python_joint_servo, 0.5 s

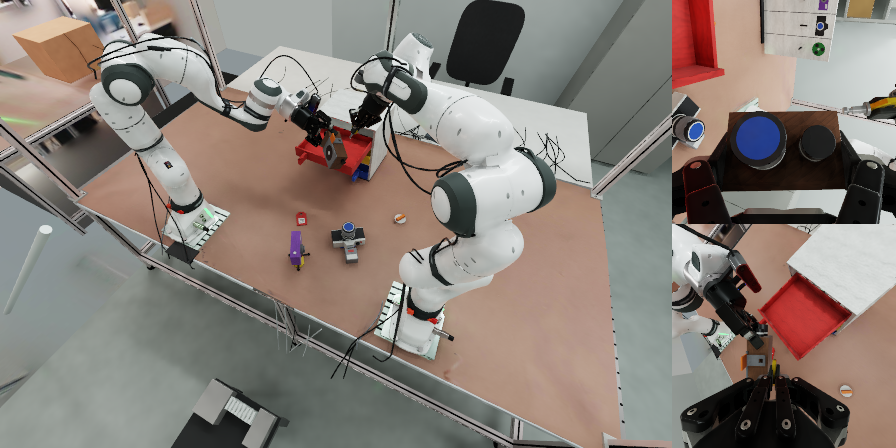R joints 26 -16 14 -117 29 115 -14, 350 -94 447, -5 47 -88, 68 -63 -37, 6. L joints -23 -7 -20 -131 -93 131 22, 341 -8 379, -11 -92 -37, 6 -38 92, 73. Camera -466 -403 1069, 53 25 -81, 43 -90 0
right.servo_j([0.447, -0.279, 0.242, -2.047, 0.512, 2.013, -0.246])
right.gripper.move(0.006)
left.servo_j([-0.402, -0.118, -0.346, -2.294, -1.618, 2.283, 0.388])
left.gripper.move(0.073)

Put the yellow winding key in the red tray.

right.servo_j([0.441, 0.024, 0.212, -1.880, 0.590, 1.946, -0.440])
right.gripper.move(0.000)
left.servo_j([-0.401, -0.118, -0.347, -2.293, -1.618, 2.283, 0.388])
left.gripper.move(0.033)
